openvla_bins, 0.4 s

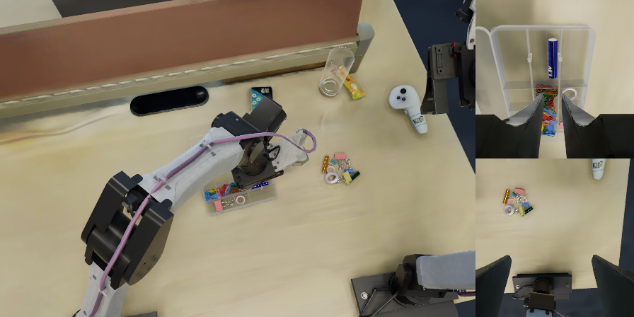R 355 -93 635, -6 -6 100, 99 -12 5, 87. L 24 54 867, 28 36 89, 28 86 -43, 19. Camera 868, 0 -38 -92

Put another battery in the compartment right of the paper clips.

128 128 128 128 128 128 255 92 131 122 121 126 127 56
